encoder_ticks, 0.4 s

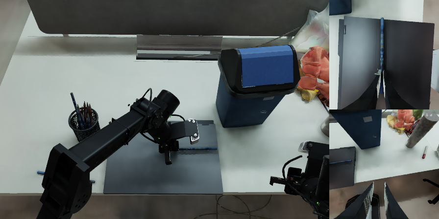R joints -9 54 51 -43 0 0, 280 -338 199, 66 -10 -74, -14 -99 1, 24. L joints -36 138 121 -57 18 48, 411 -40 50, 3 -43 -90, -99 -10 1, 7. Camera -4 -2 856, 57 0 -82, 5 -100 3
1942,2665,2631,1556,2050,2049,24,1638,3616,3422,1404,2253,2590,7

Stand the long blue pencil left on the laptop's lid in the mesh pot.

1942,2665,2631,1556,2050,2049,24,1684,3401,3283,1430,2123,2932,0
